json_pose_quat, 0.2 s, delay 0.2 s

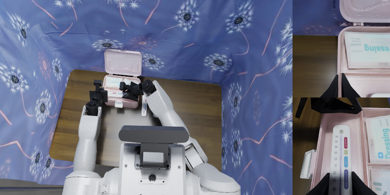R 527 166 141, 4 73 -68, 100 -5 1, 30. L 561 299 134, 80 -6 -60, -7 -100 0, 4. Camera 21 13 1411, 36 2 -93, 4 -100 0
{"right": {"position": [0.527, 0.166, 0.141], "rotation": [0.273, -0.664, -0.633, -0.290], "gripper": 0.030}, "left": {"position": [0.561, 0.299, 0.134], "rotation": [0.018, 0.894, -0.031, 0.447], "gripper": 0.004}}

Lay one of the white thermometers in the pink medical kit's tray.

{"right": {"position": [0.528, 0.164, 0.129], "rotation": [0.270, -0.667, -0.631, -0.289], "gripper": 0.020}, "left": {"position": [0.561, 0.296, 0.134], "rotation": [0.020, 0.893, -0.033, 0.448], "gripper": 0.000}}
